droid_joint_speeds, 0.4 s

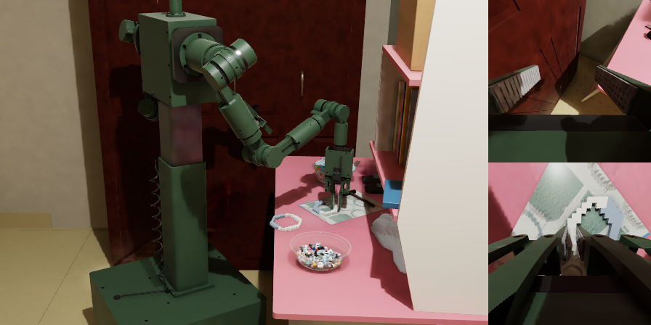R joints 122 -88 79 80 8 -111 -32, 451 -452 19, 0 1 -100, -69 73 1, 13. L joints -75 -113 129 -109 51 70 -27, 568 240 103, 71 4 -70, 1 -100 -4, 85. Torso joints 221. Base. Head -49 46. Camera -737 -1942 869, 45 82 -34, 88 -48 0

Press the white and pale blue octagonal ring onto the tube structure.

[0.00, 0.00, 0.00, 0.00, 0.00, 0.00, 0.00, 0.65, 0.00, 0.00, 0.00, 0.00, 0.00, 0.00, 0.00, 0.00, 0.000, 0.000, 0.000, 0.000, 0.00, 0.00]
